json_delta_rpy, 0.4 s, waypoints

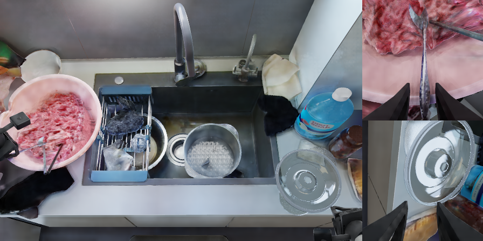R 194 -455 323, 56 13 -82, 79 19 58, 33. L 369 502 334, 5 -5 -100, -69 -73 0, 29. Camera 46 -44 1287, 41 3 -91, 2 -100 -2

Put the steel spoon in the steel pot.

{"right": {"grip": 0.38}, "left": {"position": {"x": -0.5, "y": -1.2, "z": -4.3}, "rotation": {"roll": -0.1, "pitch": 0.4, "yaw": 0.0}, "grip": 0.00}}
